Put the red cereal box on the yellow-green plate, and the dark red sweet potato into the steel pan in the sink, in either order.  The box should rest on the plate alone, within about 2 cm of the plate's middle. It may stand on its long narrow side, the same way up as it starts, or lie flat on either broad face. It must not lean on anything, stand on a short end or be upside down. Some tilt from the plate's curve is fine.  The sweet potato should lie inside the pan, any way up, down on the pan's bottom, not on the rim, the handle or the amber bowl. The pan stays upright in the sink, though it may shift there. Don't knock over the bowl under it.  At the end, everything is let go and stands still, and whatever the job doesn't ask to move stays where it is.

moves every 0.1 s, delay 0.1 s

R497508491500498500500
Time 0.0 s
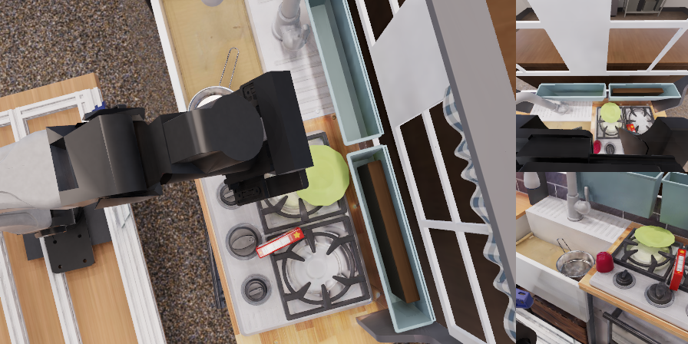C587 R508671271572566520526501403073

R495516481500497501500
R492526472499495502494
R489535469499493503494
R488537473499491503500
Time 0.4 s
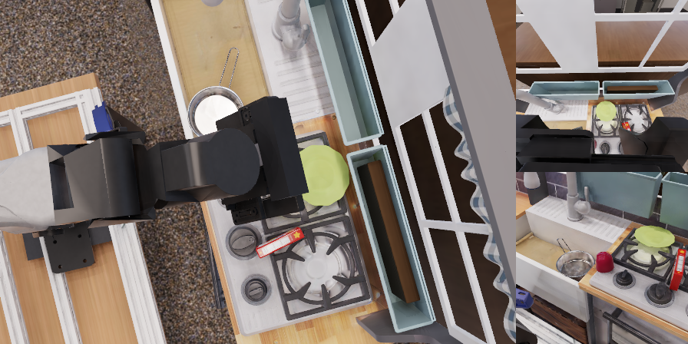C587 R507675262572566519525501403063

R488536475499489503500
R490532476499488502500
R491532475500488501500
R493523486500490500500
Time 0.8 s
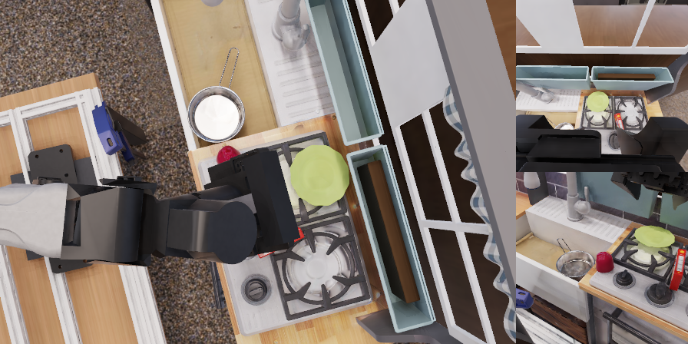C587 R504685251569569522530501404064

R492526487500489501495
R492528484500489501495
R490533478500489502495
R491530484500492503500
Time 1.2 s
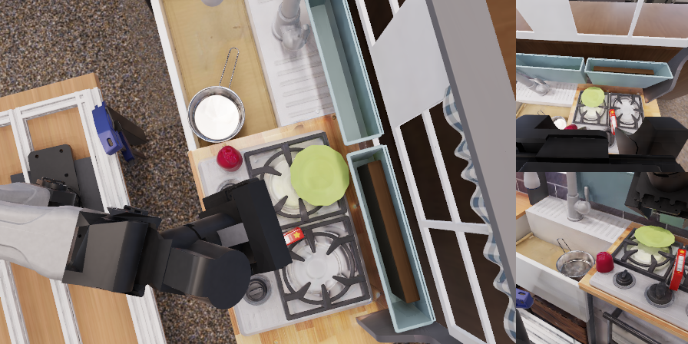C587 R502690243569568526535500406057

R492528490501491503500
R493524492501491502500
R493525490501492502500
R492525490501494503500
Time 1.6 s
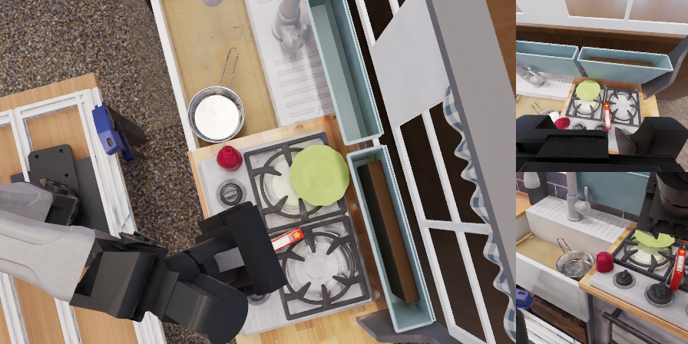C587 R501695238567569529539500408057

R492522496502494503500
R493519498502495503496
R493518498502495503500
R493519498502496503500
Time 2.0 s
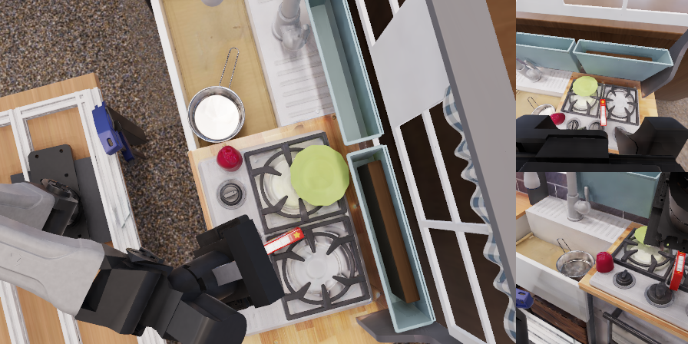C587 R501698235566569530542499409052

R492520498502496504500
R492520498502497504500
R492519499502497504500
R493517501503497504500
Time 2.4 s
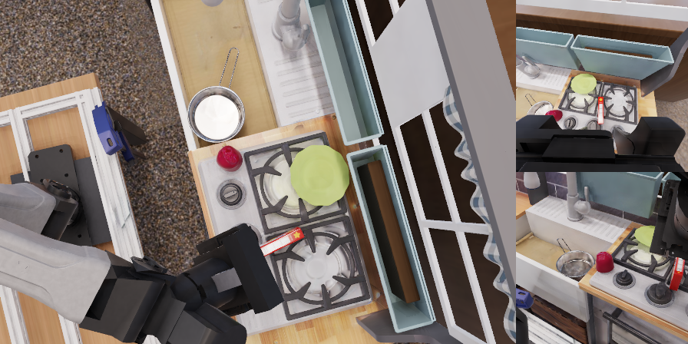C587 R500700232565569531544499410052

R493515503503497503500
R493514504503498503500
R493513504503498503500
R493513505503499504500
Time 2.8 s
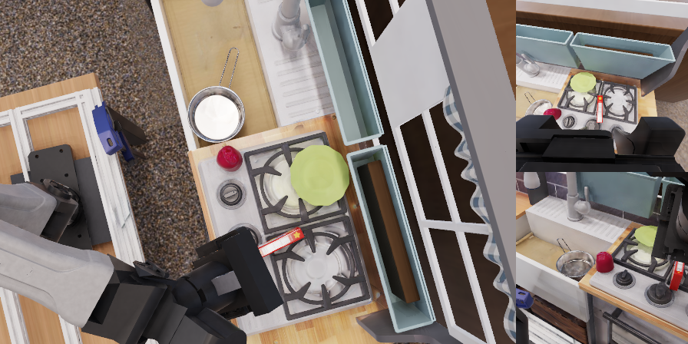C587 R500700232565569532545499411052

R494512504503499504500
R494511504502499503500
R496508503
R497504502
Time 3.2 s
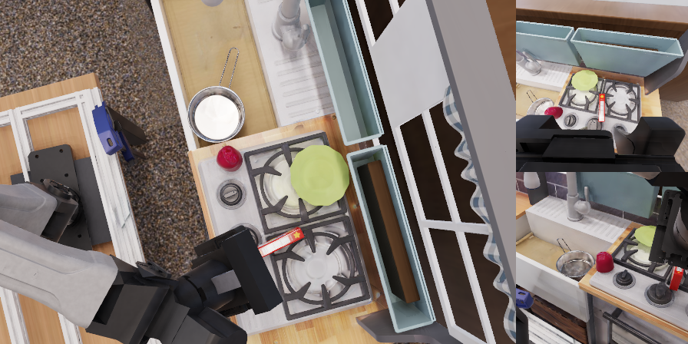C587 R498704233563570534546502411052

hold
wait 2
R510502504502501497500
R519504509503501495500
R528510513504501492500
